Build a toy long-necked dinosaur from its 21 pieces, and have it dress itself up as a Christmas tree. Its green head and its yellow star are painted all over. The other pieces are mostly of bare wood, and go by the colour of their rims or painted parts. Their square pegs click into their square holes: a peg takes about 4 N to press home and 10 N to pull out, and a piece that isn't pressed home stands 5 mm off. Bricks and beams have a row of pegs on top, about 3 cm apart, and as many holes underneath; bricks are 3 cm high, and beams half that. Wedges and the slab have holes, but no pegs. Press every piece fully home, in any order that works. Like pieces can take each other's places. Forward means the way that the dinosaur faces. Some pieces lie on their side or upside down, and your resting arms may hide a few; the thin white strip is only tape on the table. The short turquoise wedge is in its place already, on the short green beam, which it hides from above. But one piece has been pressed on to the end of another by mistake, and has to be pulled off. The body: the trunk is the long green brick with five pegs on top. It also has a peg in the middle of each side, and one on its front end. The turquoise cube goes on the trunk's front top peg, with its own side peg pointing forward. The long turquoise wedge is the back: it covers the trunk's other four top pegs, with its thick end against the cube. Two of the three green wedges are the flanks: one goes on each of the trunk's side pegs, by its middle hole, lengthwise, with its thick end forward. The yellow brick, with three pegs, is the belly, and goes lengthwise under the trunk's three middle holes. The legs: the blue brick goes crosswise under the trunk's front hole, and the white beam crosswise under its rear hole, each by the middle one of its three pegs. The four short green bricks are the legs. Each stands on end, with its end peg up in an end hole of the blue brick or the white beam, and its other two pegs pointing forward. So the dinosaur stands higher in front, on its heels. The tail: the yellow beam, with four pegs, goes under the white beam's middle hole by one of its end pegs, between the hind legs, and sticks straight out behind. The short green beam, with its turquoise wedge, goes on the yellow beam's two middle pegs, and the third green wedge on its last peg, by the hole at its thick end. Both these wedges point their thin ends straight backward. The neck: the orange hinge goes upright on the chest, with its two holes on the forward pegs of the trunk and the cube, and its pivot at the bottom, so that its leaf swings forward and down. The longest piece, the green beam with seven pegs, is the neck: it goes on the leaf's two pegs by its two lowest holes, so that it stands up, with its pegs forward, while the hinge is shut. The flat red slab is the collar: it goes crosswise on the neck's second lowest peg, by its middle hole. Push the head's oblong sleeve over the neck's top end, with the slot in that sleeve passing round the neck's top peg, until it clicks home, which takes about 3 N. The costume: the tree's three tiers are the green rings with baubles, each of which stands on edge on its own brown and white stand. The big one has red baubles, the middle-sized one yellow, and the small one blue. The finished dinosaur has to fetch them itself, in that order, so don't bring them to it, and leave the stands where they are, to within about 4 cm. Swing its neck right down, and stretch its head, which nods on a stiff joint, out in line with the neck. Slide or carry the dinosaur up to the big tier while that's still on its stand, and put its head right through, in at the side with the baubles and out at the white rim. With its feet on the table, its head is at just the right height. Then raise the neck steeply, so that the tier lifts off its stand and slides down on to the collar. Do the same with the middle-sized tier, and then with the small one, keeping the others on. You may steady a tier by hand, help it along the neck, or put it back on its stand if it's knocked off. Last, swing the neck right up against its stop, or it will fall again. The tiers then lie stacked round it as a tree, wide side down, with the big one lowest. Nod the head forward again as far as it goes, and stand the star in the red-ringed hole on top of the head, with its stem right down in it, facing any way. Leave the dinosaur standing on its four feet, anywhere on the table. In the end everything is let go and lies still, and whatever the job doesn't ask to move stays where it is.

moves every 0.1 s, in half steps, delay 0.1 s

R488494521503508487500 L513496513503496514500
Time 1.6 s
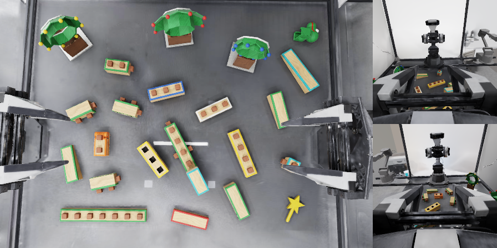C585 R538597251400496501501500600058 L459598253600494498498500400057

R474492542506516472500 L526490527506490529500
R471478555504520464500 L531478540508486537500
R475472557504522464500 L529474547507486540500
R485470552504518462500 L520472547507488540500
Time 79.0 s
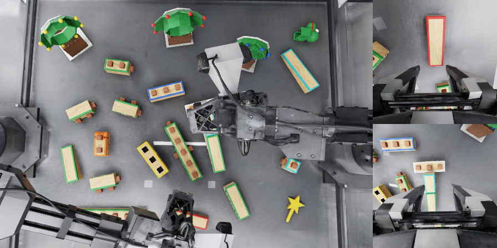C585 R521647275496598521597499525051 L495673207495600501476499403051

L510482492498500492500
L510480492498500492500
L510480492499500494500
L509480494
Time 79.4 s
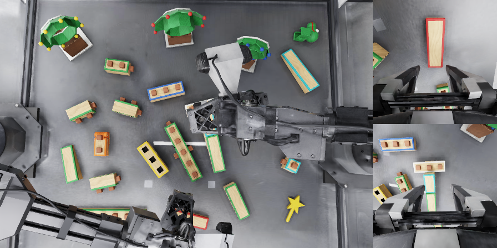C585 R521647275496598521597499525051 L495674207496600500477499403051

L509480494499500494500
L507484496
L505484495
L504486499
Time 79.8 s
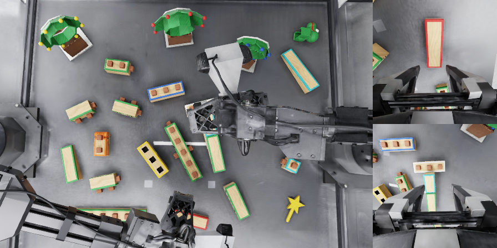C585 R521647275496598521597499525051 L495673206497600501477500403051

L506486499
L504492499
L502496500
hold
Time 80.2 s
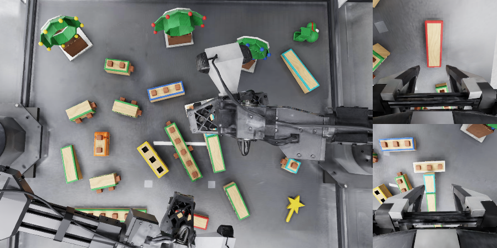C585 R521647275496598521597499525051 L496672206498600500477500403051

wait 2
L498508500
L500514498
L498520500
L496528499
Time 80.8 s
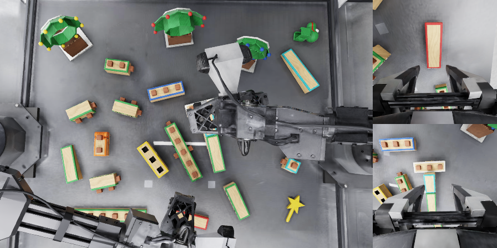C585 R521647275496598521597499525051 L497672206500600499477499403051

L494526501
L490532502
L489538505
L486540503501500506500
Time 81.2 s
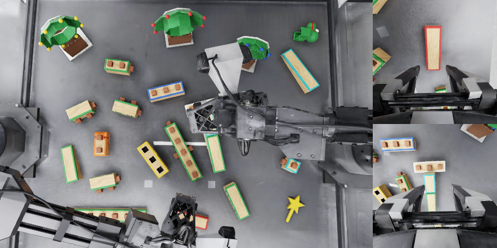C585 R520647275496598521597499525051 L498672205502600498477499403051

L484544503501500506500
L484548503502500508500
L484546503504502507500
L485540505504500507500
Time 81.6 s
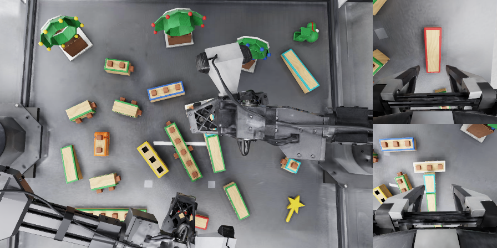C585 R520647275496598521597499525051 L498673205503600498477499403051

L483536506504500507500
L483534506504502507500
L483534506502500510500
L485532505502500510500
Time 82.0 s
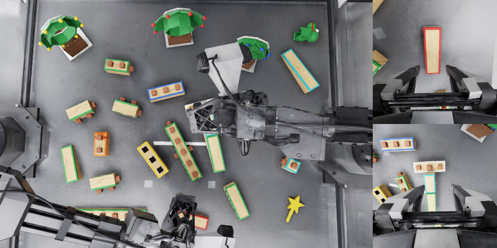C585 R520647275496598521597499525051 L498675205502600498477499403051

L489524505502500508500
L493514504501500504460
L495510503500500502460
L498504500500500500462
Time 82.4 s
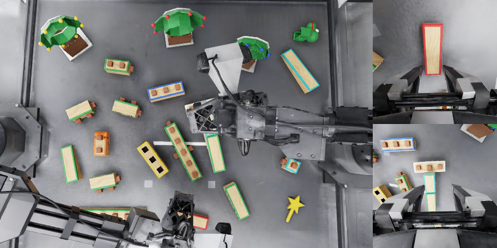C585 R520647275496598521597499525051 L496678205500600499477499403031

L498504502500500500470
L500502502500500500470
L500502500500500500470
L498504502
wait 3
L500474500
L501446504
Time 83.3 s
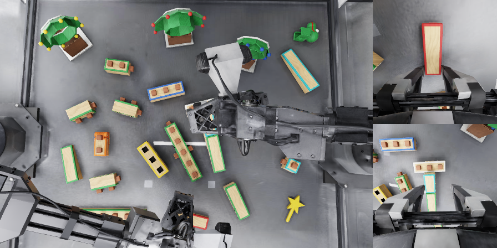C585 R520647275496598521597499525051 L496678205499600499477499403031

L495434505500508500490
L498420500499518494490
L495424503496528491490
L484436503496536493490
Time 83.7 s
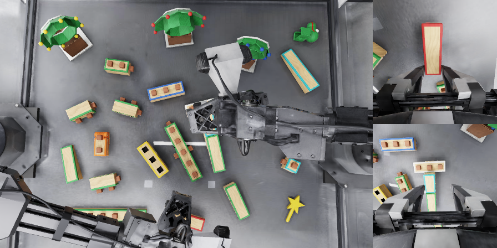C585 R520647275496598521597499525051 L493672207496600500470499405031

L473456506497540495490
L467466507499542496490
L466470505499542496490
L466472505497542495490
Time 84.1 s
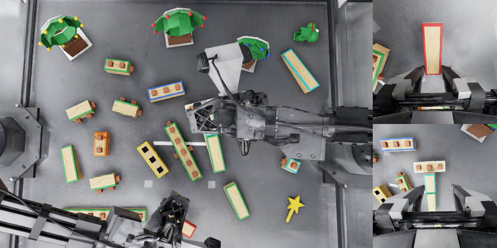C585 R520647275496598521597499525051 L487667209497600501444499417031

L466474503497544495490
L466476505497544497490
L466476503497544497490
L466478505499542496490
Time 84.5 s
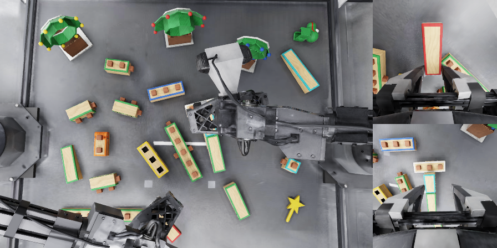C585 R520647275496598521597499525051 L482665211497600501426498433031

L466480503499542496490
L464480504497544497490
L464480504497544497490
L465480508497542497490
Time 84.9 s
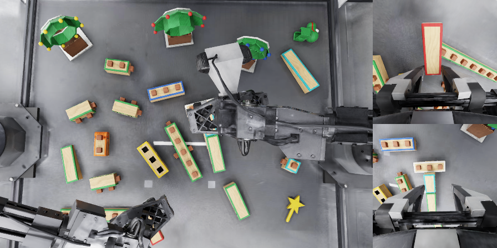C585 R520647275496598521597499525051 L474664213497600501409498459031

L464484506497542497490
L464488506499544496490
L468492503499540496490
L472496502500534498490
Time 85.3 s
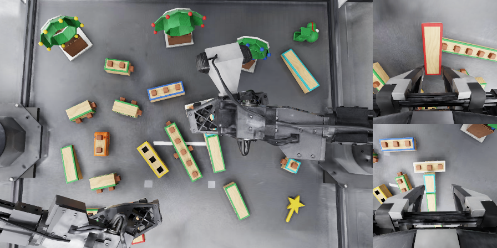C585 R520647275496598521597499525051 L468663215498600501401498484031

L476504503498528498490
L482510502498522498490
L490516500498512498490
L495516497498506498490
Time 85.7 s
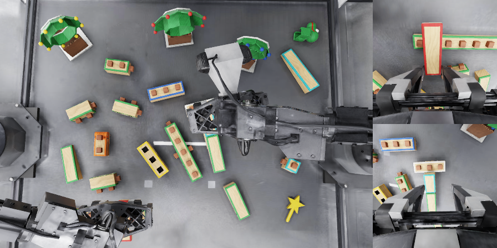C585 R520647275496598521597499525051 L465665216498600501400498498031

L499514496
L499514496
L497518497
L497522497
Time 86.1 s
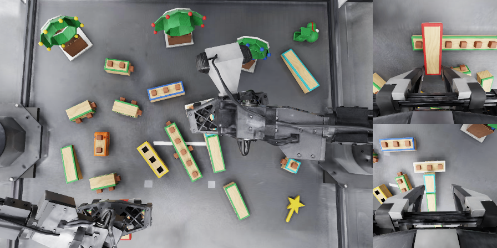C585 R520647275496598521597499525051 L465667216500600500400500499031

L497520497
L497514497
L497510497
L498508498
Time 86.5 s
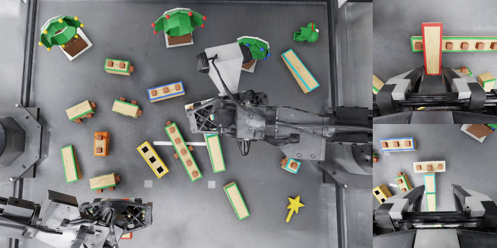C585 R520647275496598521597499525051 L465668216500600500400500499031

L498508498
L498506498
hold
hold
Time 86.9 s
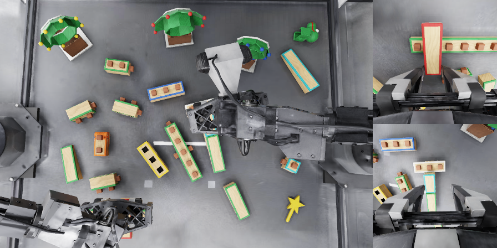C585 R520647275496598521597499525051 L465669216499600500400499499031

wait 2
L500502498
L497504497
L500506498
L500508500
L500506500
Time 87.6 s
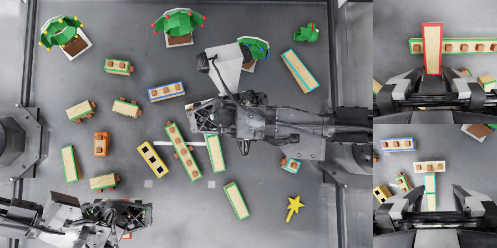C585 R520647275496598521597499525051 L465670215499600500400499500031

L500506502
L498506500
hold
hold
